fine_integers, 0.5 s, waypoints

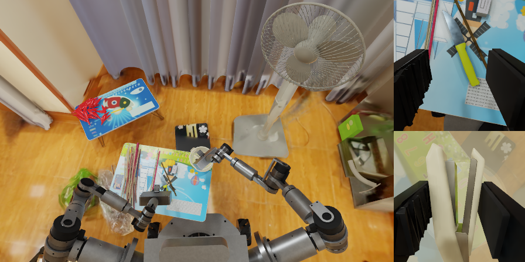R 463 -33 75, 31 25 -92, 63 -77 0, 39. L 266 192 163, 45 -1 -89, -1 -100 1, 47. Camera 4 -15 1507, 41 0 -91, -4 -100 -2
46331,-3271,7462,-27824,-9922,-5783,3935,26573,19199,16306,30460,-129,7241,4744

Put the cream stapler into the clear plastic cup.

46385,-3175,4663,-27809,-9963,-5824,3687,26572,19206,16304,30467,-129,7234,4581
